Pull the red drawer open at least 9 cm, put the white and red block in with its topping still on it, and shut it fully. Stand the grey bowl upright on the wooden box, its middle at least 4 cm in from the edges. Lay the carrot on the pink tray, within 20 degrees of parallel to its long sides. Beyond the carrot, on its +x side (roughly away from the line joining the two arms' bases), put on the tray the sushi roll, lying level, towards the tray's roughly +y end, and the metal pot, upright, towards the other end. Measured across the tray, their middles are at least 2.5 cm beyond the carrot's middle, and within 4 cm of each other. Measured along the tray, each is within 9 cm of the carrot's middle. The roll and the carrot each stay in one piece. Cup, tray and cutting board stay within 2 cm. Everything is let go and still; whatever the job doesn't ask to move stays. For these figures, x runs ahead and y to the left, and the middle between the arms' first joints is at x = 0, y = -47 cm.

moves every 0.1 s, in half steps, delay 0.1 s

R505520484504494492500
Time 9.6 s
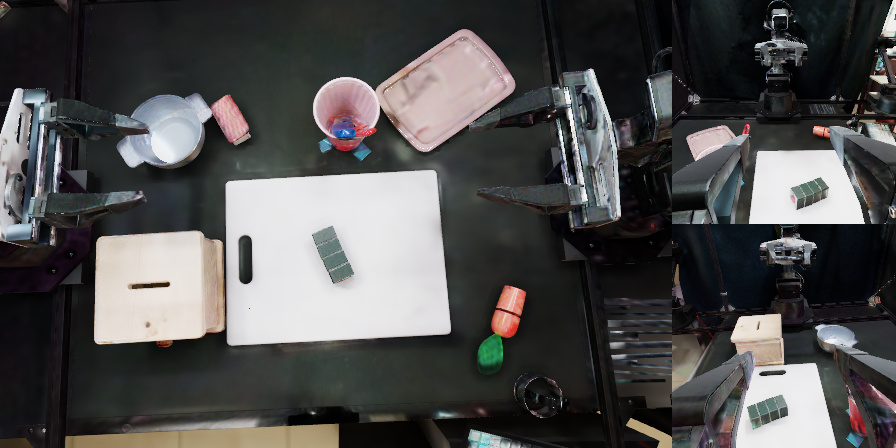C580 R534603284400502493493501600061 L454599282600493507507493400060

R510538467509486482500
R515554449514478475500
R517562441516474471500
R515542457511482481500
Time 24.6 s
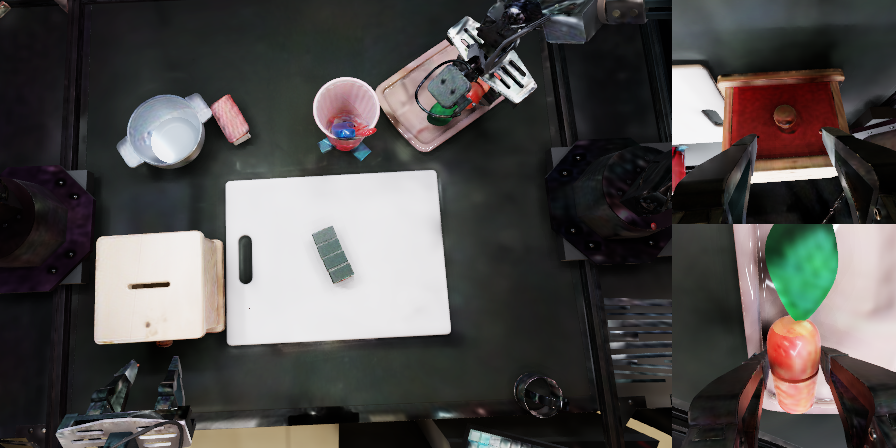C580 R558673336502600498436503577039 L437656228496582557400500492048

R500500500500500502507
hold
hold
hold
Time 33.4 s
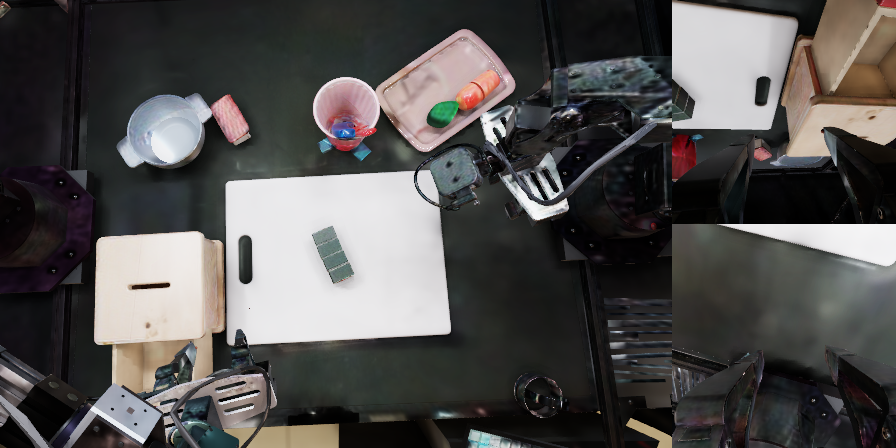C580 R559650283509598480470522593047 L462642240487590542404499473051

R511504451497506486500 L506506566496494498500
R513502441497508486500 L507506579494494498500
R509500456499502490500 L506504562496494500500
R507498456499504490500 L506508564496492500500
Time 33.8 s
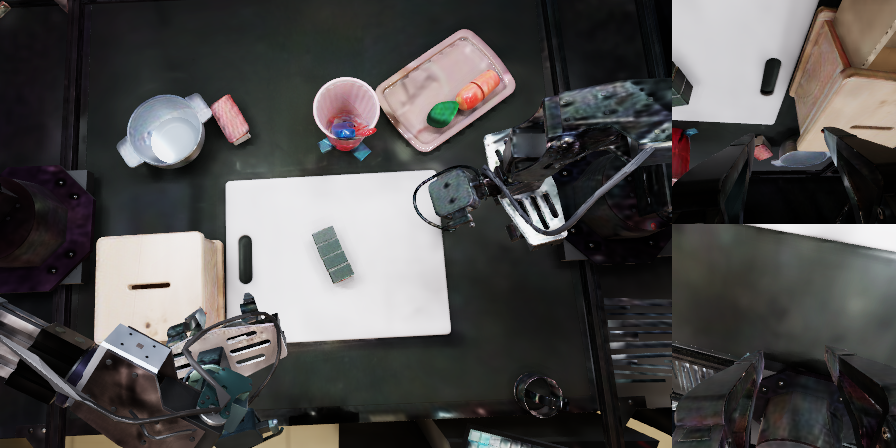C580 R560650275515596478477525594047 L464643251487591539405499469051

R507498452501506488500 L502512568498494500500
R510498440499508486500 L503514580496492498500
R509500456499502490500 L502510560498494498500
R506500458501504490500 L500512562498494500500
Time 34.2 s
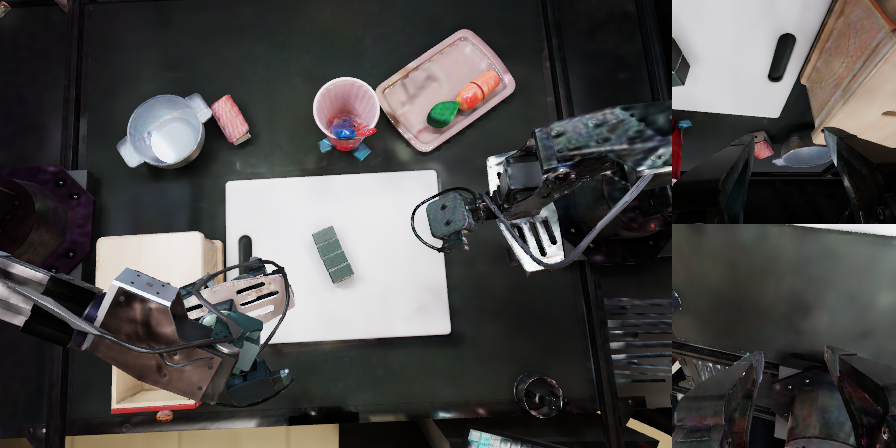C580 R561650268520595477484526595047 L465645263486592538406500465051

R507498450503506488500 L498516566498494500500
R512498439503506486500 L497520580498492500500
R511498455501502490500 L496514562500494500500
R511498457503504490500 L496514560500494498500
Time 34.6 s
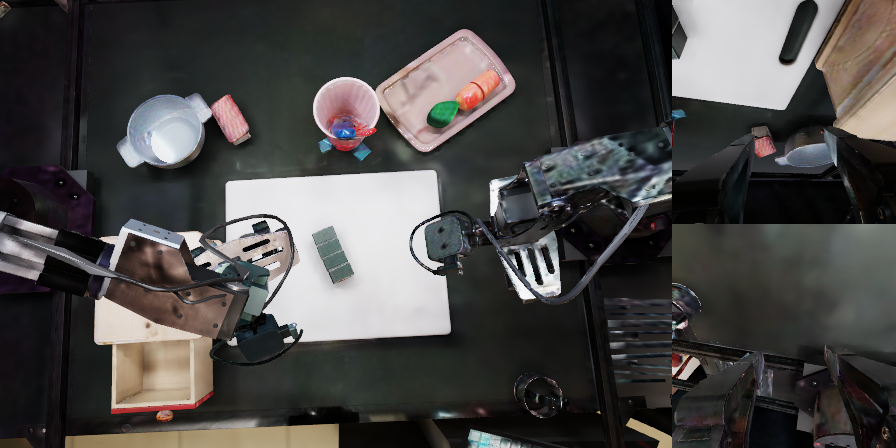C580 R563649260525594478491525596047 L465648274484592536408500461051

R509498450505506488500 L494520564500494500500
R514498437505506486500 L493522578500492500500
R513500453503502490500 L494516562500494500500
R513500453505504490500 L492516560500494500500
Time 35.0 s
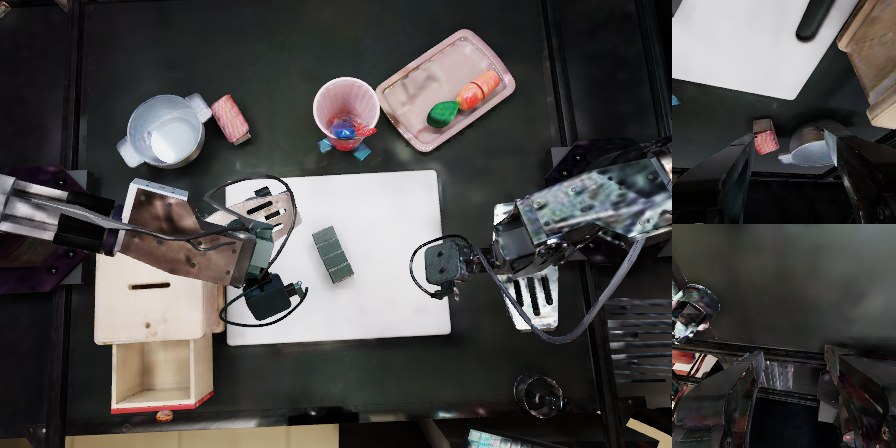C580 R564649252530593479498523597047 L465651285483592536410500457051

R513498445507506486500 L490520562500496500500
R518496433507506484500 L487524577500494500500
R515496451505502490500 L489516559500494500500
R515498451507504490500 L489516559502494500500
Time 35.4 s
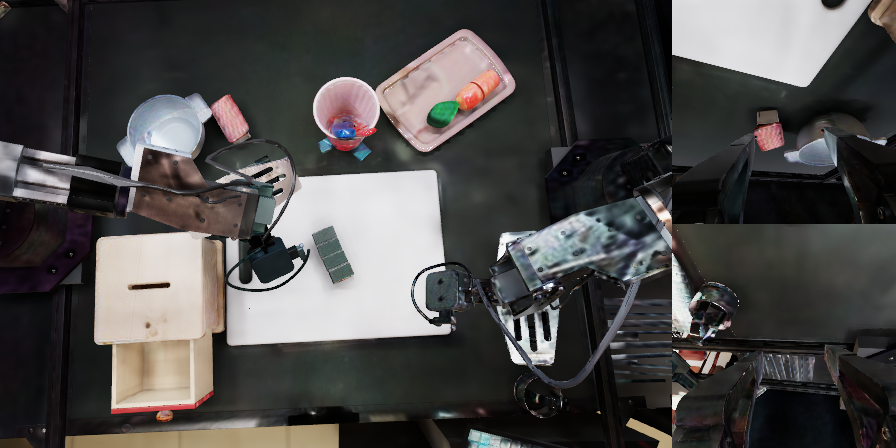C580 R566649243536591481505519598047 L464654296482592536412500453051

R517498441509506488500 L486520563502496502500
R522500429509506484500 L483524577502494502500
R519498447507502490500 L485520559502494502500
R521498445509504490500 L481524553500494504500
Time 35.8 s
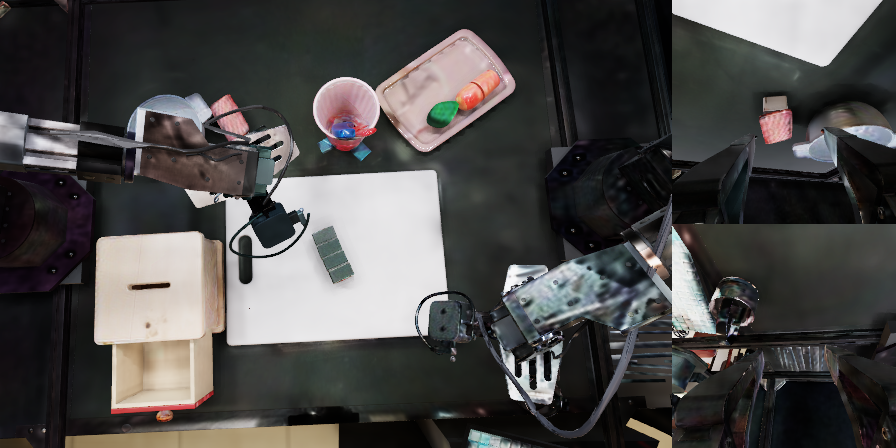C580 R568649234542589484511513599047 L462656307481591536414502450051

R524498437511506489500 L479528551500498506500
R528500432511504487500 L479528555500496506500
R525498445509502490500 L479528547500496506500
R521498457506502494500 L485522523
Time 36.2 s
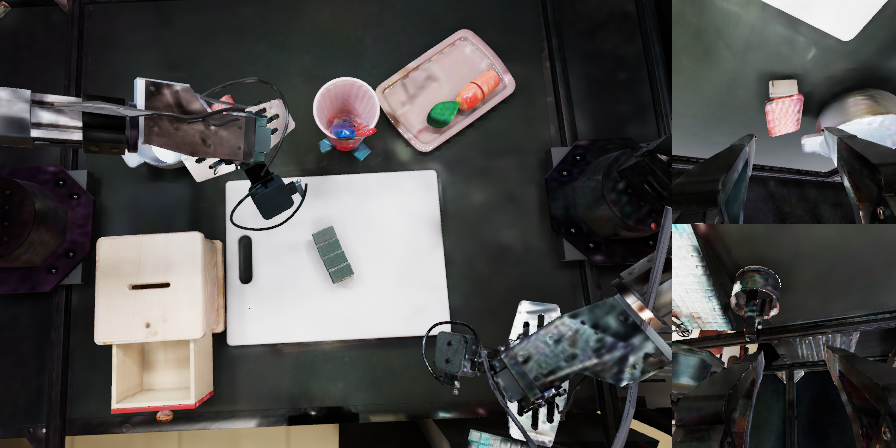C580 R571649224547587487517505598047 L460658315480591536415502448051

R520498463504500496500 L492518508
R520500465504498496500 L492516500500502506500
R518498469504498496500 L492514500500502506500
R515498475 L492514500
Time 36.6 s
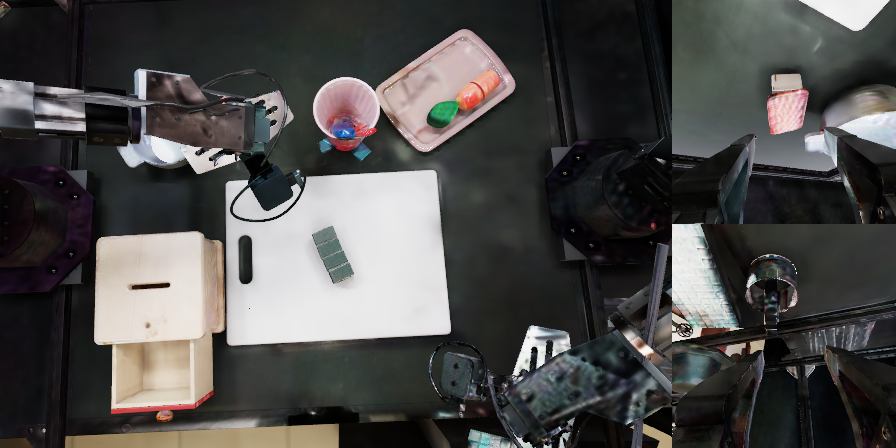C580 R573649219549587489519502598047 L460659316479591537415502448051

R515498479502498498500 L492514498
R513496481502498498500 L494510498
R513496481 L496506498
R513496481504498498500
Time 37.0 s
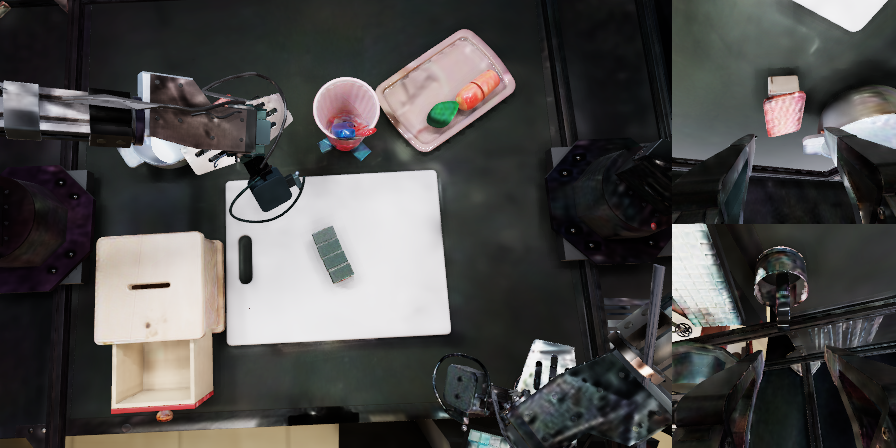C580 R574649216550586490519500598047 L459660316478590536415500448051

R511498487
R511496491
R508498496
R506496498
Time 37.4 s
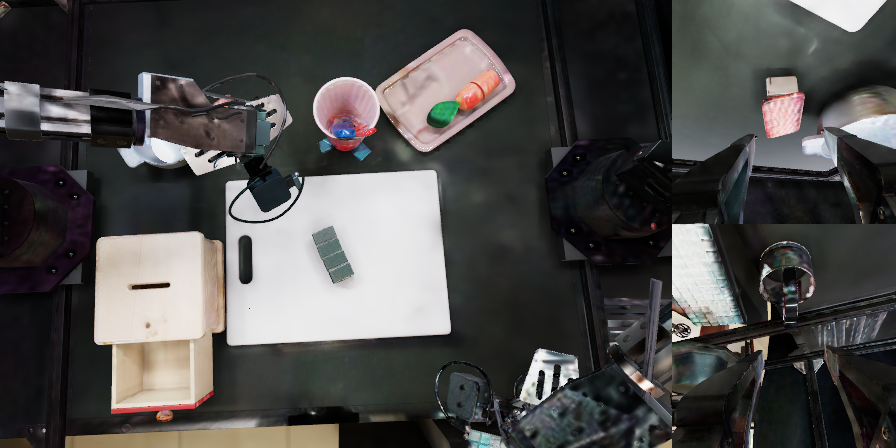C580 R574649214551586492519498598047 L459661316477590536415500448051

R506496496
R508496498
R506496498
R502496498
R502498500
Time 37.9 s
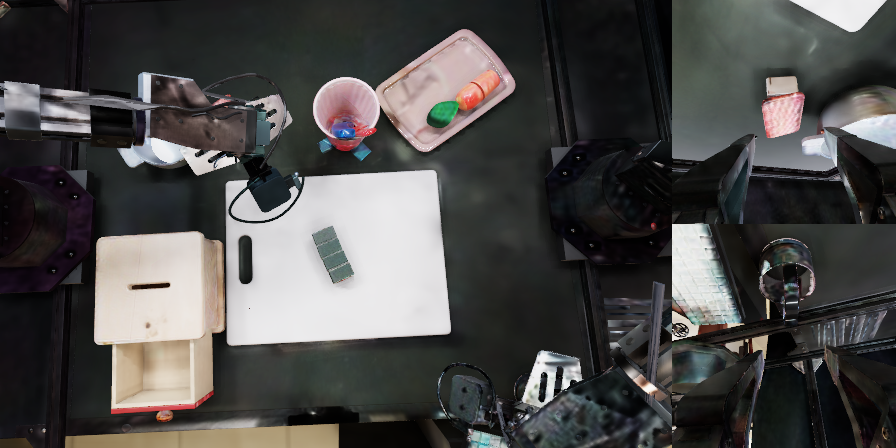C580 R575649214551586493518498598047 L459661316477590536415500448051

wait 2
R506520500498504502500
R510540501498508502500
R516550503500508500500
R518552503
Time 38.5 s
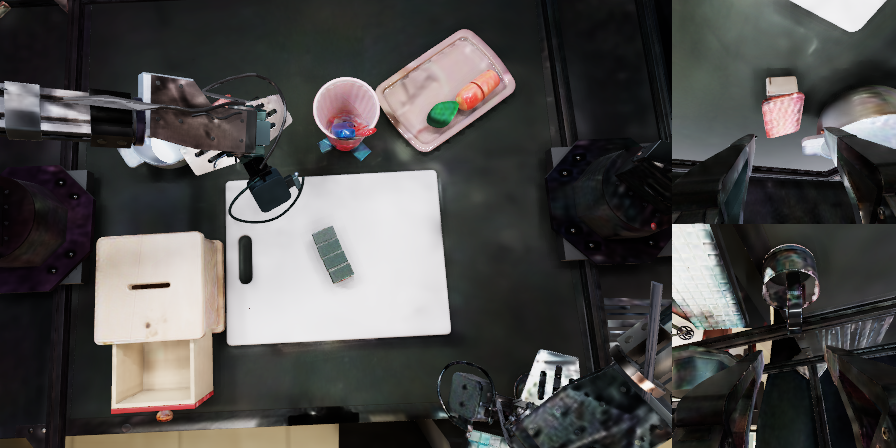C580 R575653213549587490522500598047 L459661316477590536415500448051

R520552503
R520554505
R516538507
R512524509
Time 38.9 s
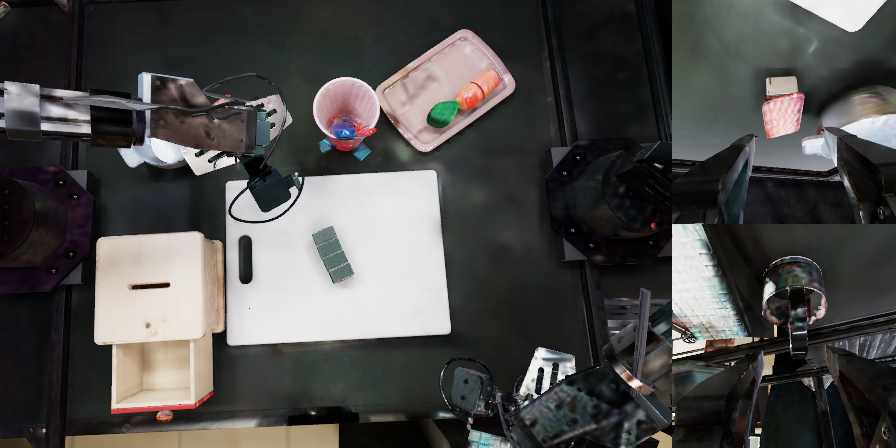C580 R577660213548587489523500597047 L459661316477590536415500448051

R510514509
R508512508
R510512509502498496460
R508512506502498496460
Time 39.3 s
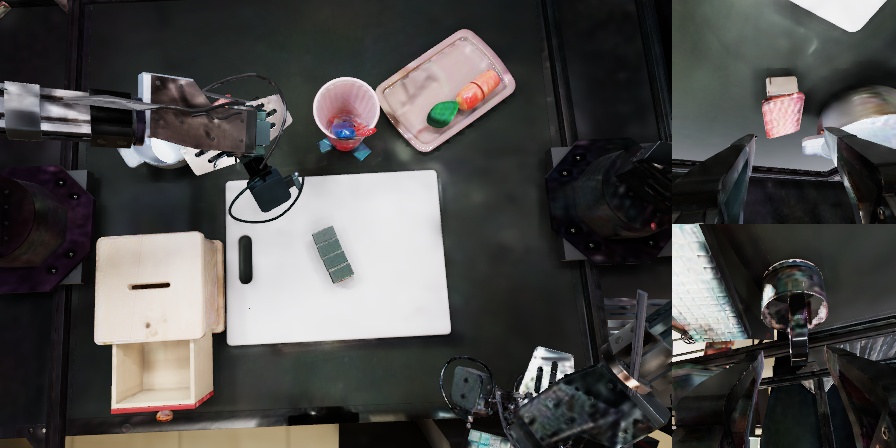C580 R578661213549587489522499597033 L459661316477590536415500448051

R506510506502500496466
R504506504502500498486
R502504504502500500490
R500502504502500500490
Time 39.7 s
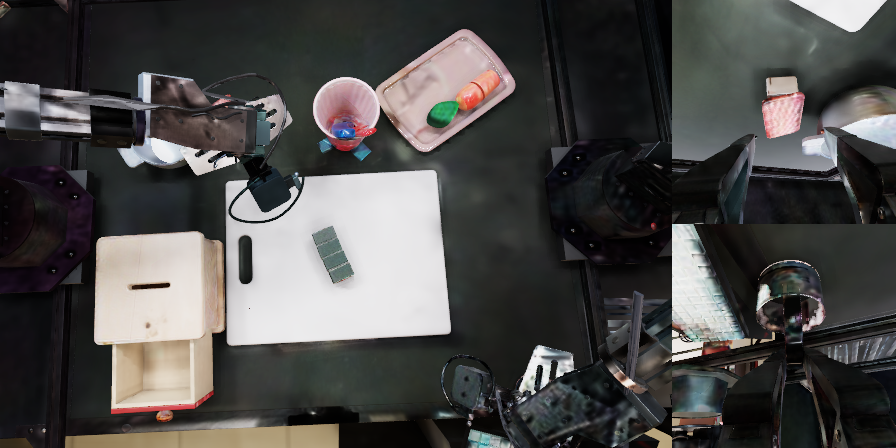C580 R578661213550586489522499597010 L459661316477590536415500448051

R500502504502500500490
R500502504
R500504502
R500504502
hold
R500480508
R499458514
R495432520
R493414518
R488432507494502504490
